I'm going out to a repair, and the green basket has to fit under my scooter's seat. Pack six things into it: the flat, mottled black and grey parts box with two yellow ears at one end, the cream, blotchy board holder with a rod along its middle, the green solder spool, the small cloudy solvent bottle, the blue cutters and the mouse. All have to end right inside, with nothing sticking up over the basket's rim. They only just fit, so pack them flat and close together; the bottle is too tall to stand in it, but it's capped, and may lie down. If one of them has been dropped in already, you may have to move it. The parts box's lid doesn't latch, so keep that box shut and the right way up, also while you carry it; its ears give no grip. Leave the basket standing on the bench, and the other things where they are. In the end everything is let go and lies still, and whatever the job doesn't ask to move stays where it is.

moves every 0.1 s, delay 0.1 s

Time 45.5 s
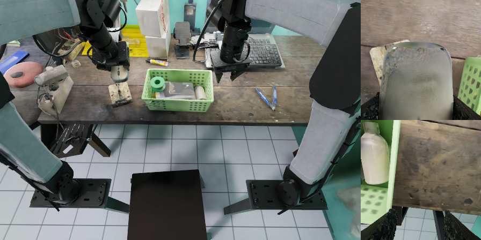C559 R537613355506600504599494512045 L447614370501596529599496512056

R523494515514500504500 L532491499503501502490
R521493517515499504500 L531495499502501502490
R522495517515498504500 L531499498501500503490
R528497514514498504500 L538499498501501503490
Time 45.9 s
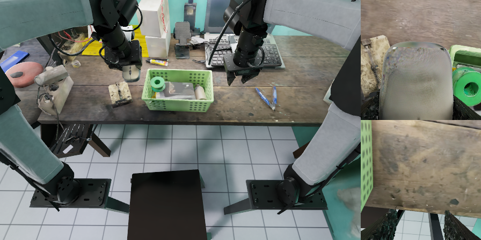C559 R546615354505600507599495511045 L458612369503595531599495509056

R522495515513499504500 L531498499501501503490
R520494516514498504500 L530498498502501503490
R520495516515498504500 L530498499502500503490
R526497513514498504500 L538498498502501503490
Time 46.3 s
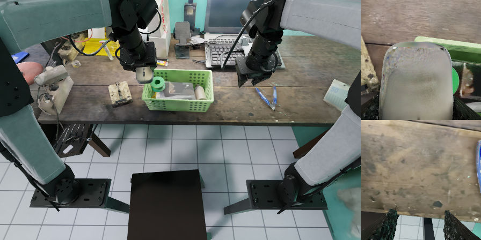C559 R556617354504599510599495510045 L470612367504595531600494506056

R520494515514499504500 L532499498502502503490
R519494516514498504500 L531499497501501503490
R519496516514497505500 L531499498502500503490
R525497514514497505500 L538499499502501503490
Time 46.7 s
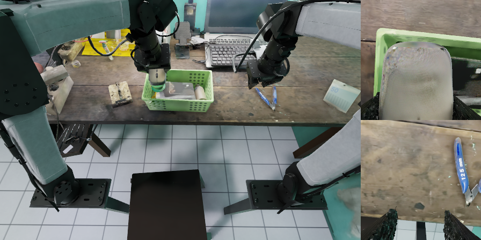C559 R565618354504599513599494508045 L481612366505595530600494503056

R519495515514498505500 L531500497502501503490
R516493516515497505500 L530501495501501503490
R515494516515496505500 L530502496501501503490
R519495515515497504500 L537502497502502503490
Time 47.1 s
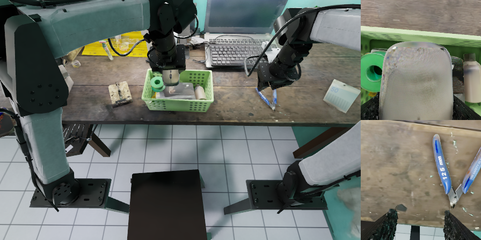C559 R573621353502599516600496507045 L492612365507595530600493501056

R516493516514498503500 L529502496502502503490
R513492517514497503500 L525503495502501504490
R510492517514496503500 L519503496502501504490
R512493515513497503500 L520503499502501504490
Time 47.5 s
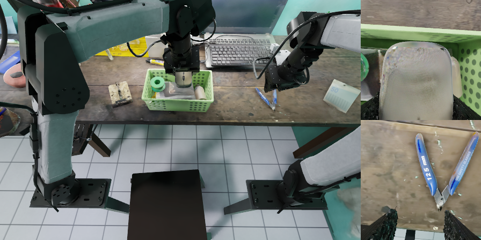C559 R580622353501598519600498507045 L503612363508595531600492498056

R511492515513498503500 L519504497502501504490
R507490516513497503500 L514504498502501504490
R505490515513497503500 L510504498502501504490
R505490515513498502500 L508503499502501504490
